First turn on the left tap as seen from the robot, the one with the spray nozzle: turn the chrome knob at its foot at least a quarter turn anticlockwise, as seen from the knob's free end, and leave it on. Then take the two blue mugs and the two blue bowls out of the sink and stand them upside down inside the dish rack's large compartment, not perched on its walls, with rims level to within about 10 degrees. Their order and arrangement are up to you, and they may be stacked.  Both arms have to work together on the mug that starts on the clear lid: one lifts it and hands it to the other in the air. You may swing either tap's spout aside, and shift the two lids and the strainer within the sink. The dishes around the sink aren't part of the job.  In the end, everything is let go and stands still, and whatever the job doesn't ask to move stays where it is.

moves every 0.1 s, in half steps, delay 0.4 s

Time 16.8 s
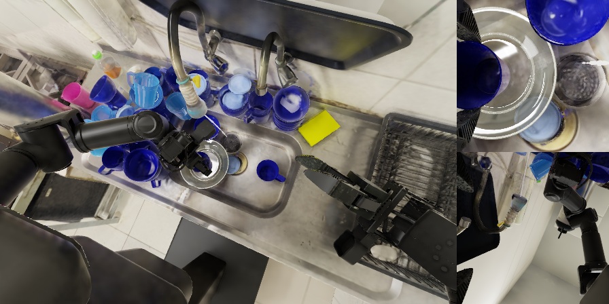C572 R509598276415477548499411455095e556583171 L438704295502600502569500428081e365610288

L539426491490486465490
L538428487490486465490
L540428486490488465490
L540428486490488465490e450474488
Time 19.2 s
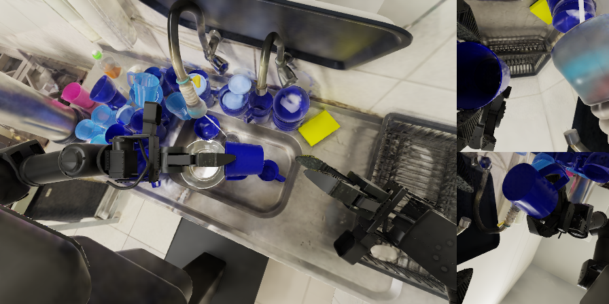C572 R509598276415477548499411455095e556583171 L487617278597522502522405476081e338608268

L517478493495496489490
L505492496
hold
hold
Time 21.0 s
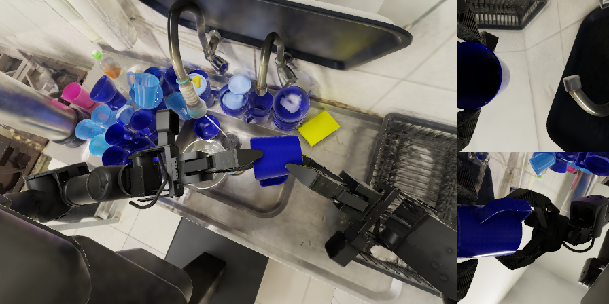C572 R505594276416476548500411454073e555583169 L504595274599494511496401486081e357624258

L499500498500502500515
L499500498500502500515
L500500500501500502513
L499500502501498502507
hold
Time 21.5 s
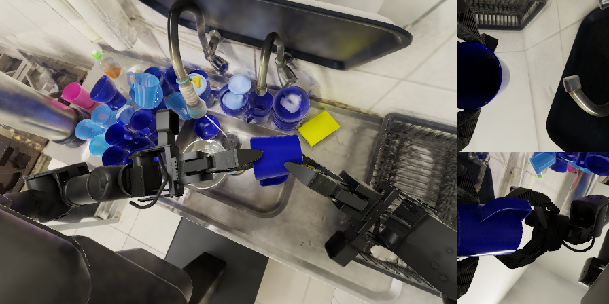C572 R505594276416475548500411454070e555583169 L504595274599494511496401486081e357624258

hold
hold
hold
R508492500 L494496500
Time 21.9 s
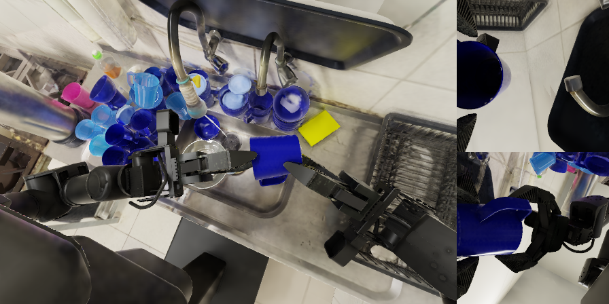C572 R505594276416476548500411454070e555583169 L504595274599495511497401486095e357624258

R515488502 L487490500
R521484502 L479486500
R524480503 L477486500
R526478503 L477484499500500500460
R528478502 L475484499500500500460
R520486503 L484490501500500500460
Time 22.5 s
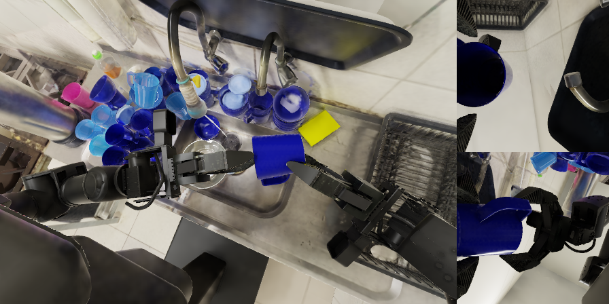C572 R506593276416475548500411454070e555582170 L502594273599495511497401486095e356624258

R509494502 L494498502500500500460
L499502502500500500472
L499502502500500500482
L501502502500500500492
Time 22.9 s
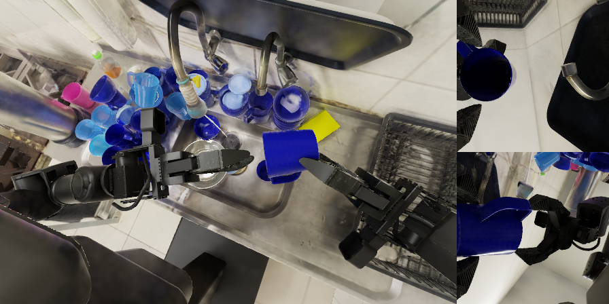C572 R510589277416475548500411454070e557579170 L498591273599495511496401486068e352622258

hold
hold
hold
hold
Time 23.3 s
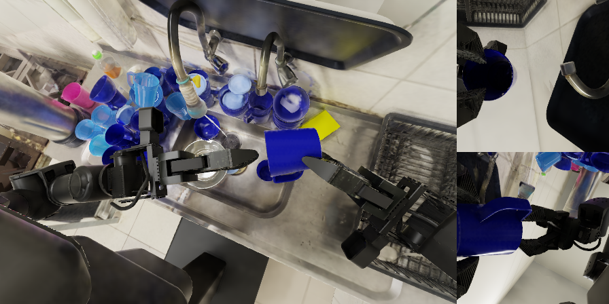C572 R511589277416475548499411454070e557579171 L498590273599495511496401486035e351621258

R511516507498504494490e500500500
R543558527491514476490e501500502
R598610548482528453490e501500504
R663646556473542437490e501498504
R728668545466554427490e501498504
R786666514460562422490e501498504
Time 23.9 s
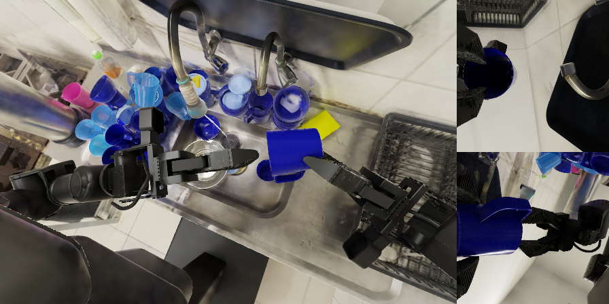C572 R512589277416477549498411455070e557579171 L498591273599495511496401486033e351621258

R822650468455568424490e501500504
R697576469473542458490e501500504
R691558440472540462490e501500504
R749576391460552449490e501500504
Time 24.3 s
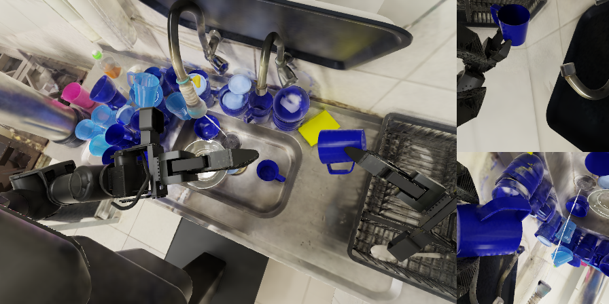C572 R551625287439531573442419486070e558578171 L498591273599495511496401486033e351621258

R760562357459558452490e501500504
R685534372468546468490e501500502
R607514416482528480490e501500502
R541502469493510492490e500500500
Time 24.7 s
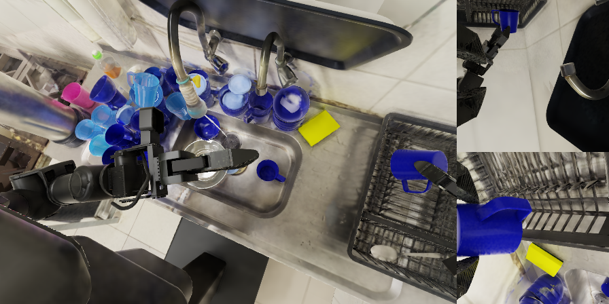C572 R593643279479563575420445524070e558578172 L498591273599495511496401486033e351621258

R508502493
hold
hold
hold
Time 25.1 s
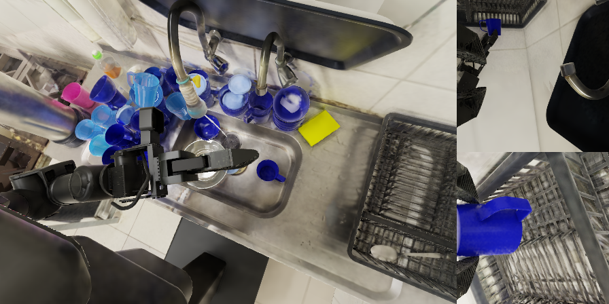C572 R634652253520580557423477560070e558578172 L498591273599495511496401486033e351621258

L503510495501502504500e502500506
L514538483506506513500e508498519
L526582467510512528500e513494536
L531626457518516541500e520490553
L523662458525520551500e524482568
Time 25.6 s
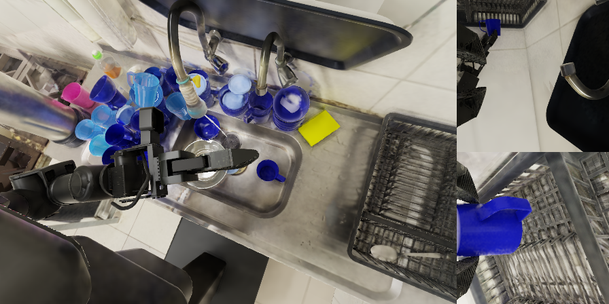C572 R635652253521580556423478560070e558578173 L498591273599495511496401486033e351621259

L506694469531520562500e525474578
L478716496539518568500e527466584
L446726528547516574500e527456584
L411724574554512578500e524448582
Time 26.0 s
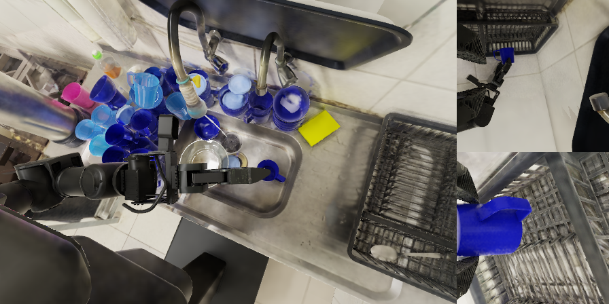C572 R635653253521580556423478560070e558578173 L503610267599516502516404477033e355620266

L384700616558508575500e521442579
L363668651561504572500e517436572
L351626673560500568500e512436563
L356582676555498559500e509440552
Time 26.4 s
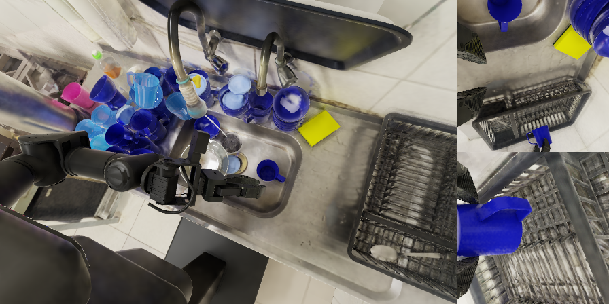C572 R635653253521580556423478560070e558578173 L496654268579562503554433449033e360613282

L370546661548496548500e506448540
L398522628536496537500e502460529
L436506579523498522500e501476516
L472500533511498507500e498490507
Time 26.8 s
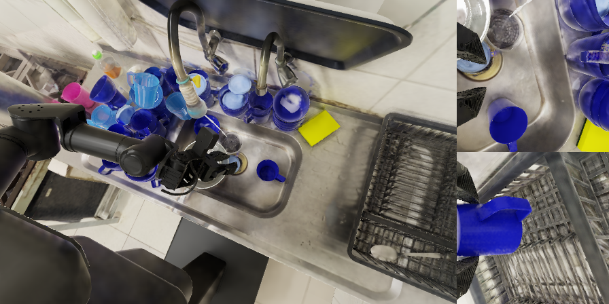C572 R635653253521580556423478560070e558578173 L469686297541585532572491432033e363602295

L490502507
L495500504
L495500504
L497500503
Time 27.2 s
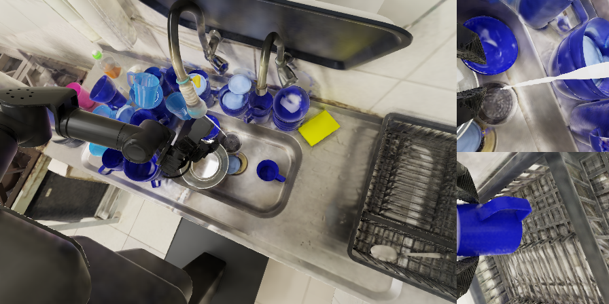C572 R635653253521580556423478560070e558578173 L452690318522583551572522435033e364595300

L497500503
L496500501
hold
hold
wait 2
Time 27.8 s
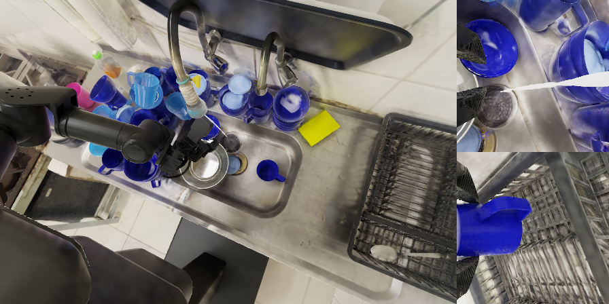C572 R635653253521580556423478560070e558578173 L451690319521583552573522435033e364595301

R499510498499502496490 L502508499
R497520497497502490490 L502516501499502502500
R495524497495502489490 L504522501
R495526497494502487490 L505520503
R498522501496502487490 L506520505501502502500
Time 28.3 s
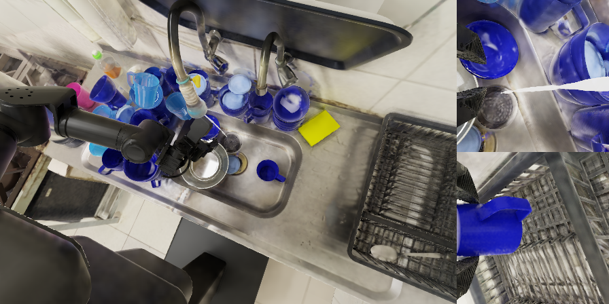C572 R635653253521580556423478560070e558578173 L451690319521583552573523435033e364595301

R496524499497502488490 L506520505
R498524499495502489490 L506518505499502502500
R498524499495502489490 L504518505
R496526501498500494490 L506518507
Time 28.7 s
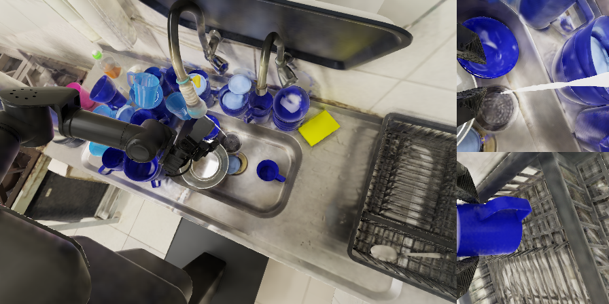C572 R635657252529580553423487562070e556582170 L451693320520583552572523435033e366595301

R494528500 L507518508
R498522499 L506516505
R500516500 L503512503
R500508500500500500514 L504508499500502500467
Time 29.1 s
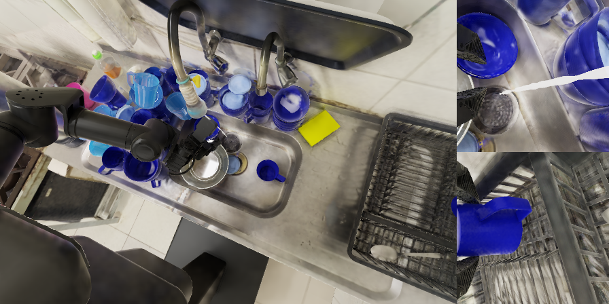C572 R635661252537579549423496564070e553586168 L452696322519583552571524434033e368596301

R500502500500500500512 L504504499500502500467
R502498499500500500509 L503502497498500501477
L501502498498500501495
hold
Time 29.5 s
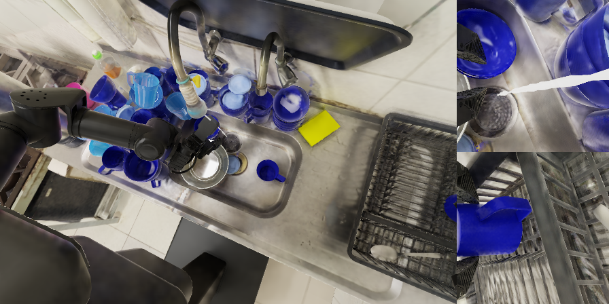C572 R634666252537579549423497564070e552588169 L452699323519583552571525434029e369597300

hold
hold
R500490500 L501488498
R500478500 L501474498
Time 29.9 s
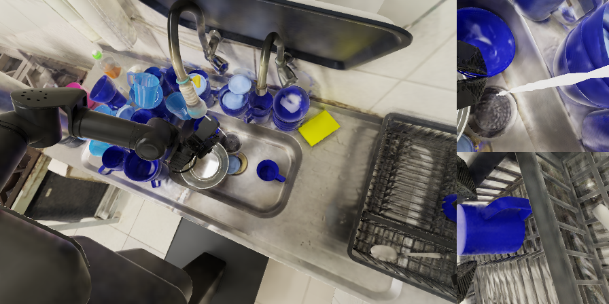C572 R634666252537579549423497564080e552588169 L453699323519583552571525434004e370597300

R502456501 L511446486
R504442501 L520424482
R489444520509496508515 L535426471503506480498
R471454536518490518515 L538438466504512465498
R463458538521488521512 L527452457502512464498
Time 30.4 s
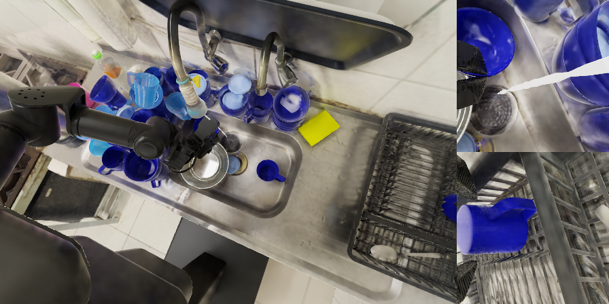C572 R634663252536579549423496564080e553587168 L453696322519584551571525434003e369596301

R465454537521490521506 L528452452500512465498
R459452537521490521500 L531446456499512463498
R456450536521488521500 L529444458500512465498
R451450533521488523500 L531440457500512465498
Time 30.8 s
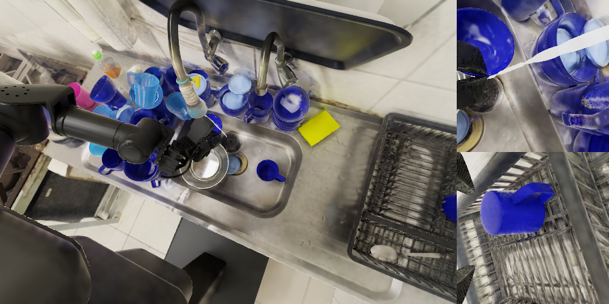C572 R629654257527578557421484559091e554583168 L459683316534579551570515430003e362593301

R451450531521488521500 L534438459499512463498
R447448532521488521500 L534434461499512463498
R444446529519490523500 L534432461502512464498
R441444528519490523500 L539428461502512464498
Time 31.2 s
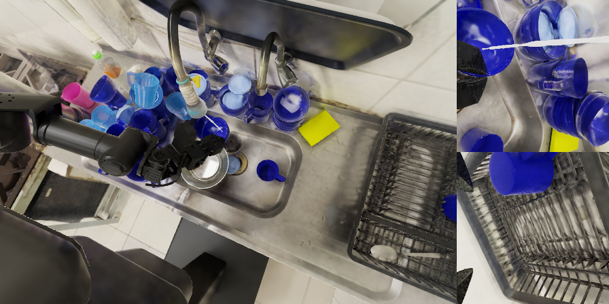C572 R619644265509571570420463548095e555581168 L467672307559566547564497424003e353593297

R440442528521488521500 L539428461500512465498
R433442526523488520500 L540422465499512463498
R428440523521488523500 L542418467499512463498
R423440521521488523500 L545416468502512464498
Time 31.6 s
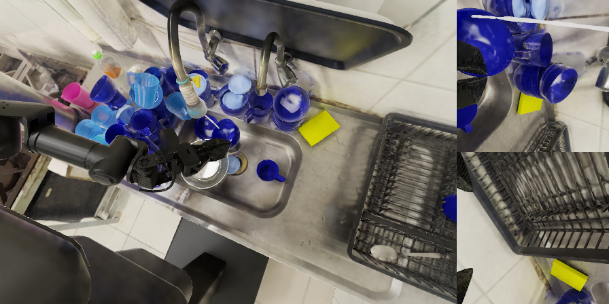C572 R607634271491560580425443534095e555581169 L475657299578547541554482418003e348593293

R423438521521488523500 L547410469501512462498
R418436520521488523500 L550408471501512462498
R416436519523488522500 L550406471501512462498
R413434515523488522500 L552400470501512462498
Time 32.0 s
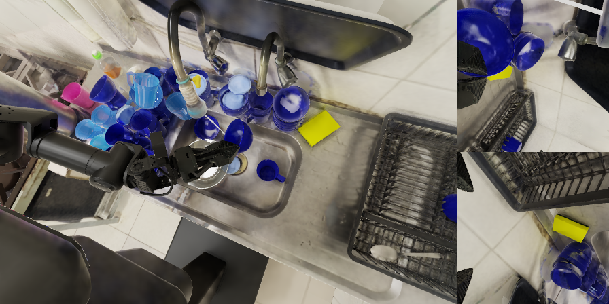C572 R593622276475544586433428518095e554583168 L484641292591524533539469413003e348596291

R410434514521488523500e481522487 L552398472501512462498
R410432512521488521500e483518484 L553394474503512462498
R408440506518488520500 L551394475504510463498
R407440504519488522500 L551392476502510464498
